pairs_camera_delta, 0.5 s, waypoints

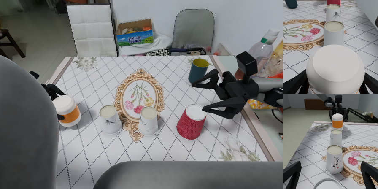R 164 3 388, -99 14 6, -6 -71 70, 89. L -249 45 455, 93 28 23, -5 73 -68, 68. Base. Camera 452, 0 -70 -72

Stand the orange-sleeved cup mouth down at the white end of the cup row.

R: position x=+0 y=+0 z=+0 rotation rx=+0.1 ry=+0.0 rz=+0.0 grip=+1 | L: position x=-1 y=+17 z=+11 rotation rx=-0.9 ry=+1.9 rz=-2.4 grip=-2 | base forward=+0 left=+0 turn_left=+0.0
